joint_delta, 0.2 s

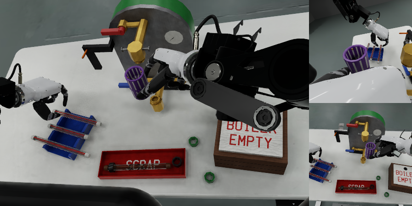R joints 111 -50 -19 122 -15 -14 -22, 341 -36 258, -13 91 -40, 98 5 -21, 37, tips -42 122 189, -44 177 205, -49 122 152, -69 128 142, -89 134 133. L joints -108 29 71 -95 42 23 4, 419 272 55, -5 -22 -98, 97 -26 0, 27, tips 37 97 198, 40 159 210, 44 111 154, 66 116 149, 87 119 142. Camera 6 -209 714, 53 25 -81, 13 -97 -22

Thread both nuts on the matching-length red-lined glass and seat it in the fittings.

R500500500500500500500485t500500500i500500500m500500500 L500501499500502499501507t500500500i500500500
